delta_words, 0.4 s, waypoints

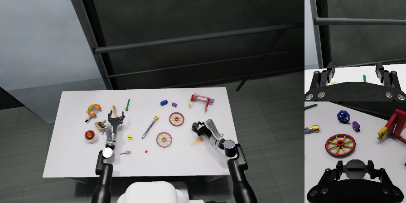R 287 1186 438, -50 50 71, 81 0 58, 45. L -226 1147 508, 12 -5 99, 99 -1 -12, 67. Camera 1277, 0 89 46, 100 0 0

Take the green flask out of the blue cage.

R left 3 down 3 away 5 cw 1 close 31
